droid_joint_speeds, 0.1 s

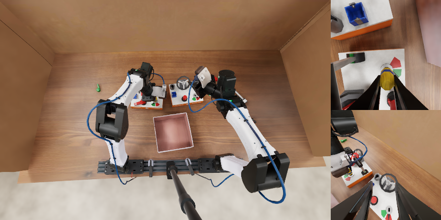R joints 9 79 56 -9 -28 -23, 392 -111 244, 67 57 -47, 69 -72 10, 40. L joints -17 118 91 -60 16 80, 369 88 84, -4 -29 -95, -99 12 1, 22. Camera 31 33 899, 31 -1 -95, -2 -100 0

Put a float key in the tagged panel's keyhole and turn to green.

[0.00, 0.00, 0.00, 0.00, 0.00, 0.00, 0.58, 0.01, 0.03, -0.01, 0.00, 0.02, 0.07, 0.61]
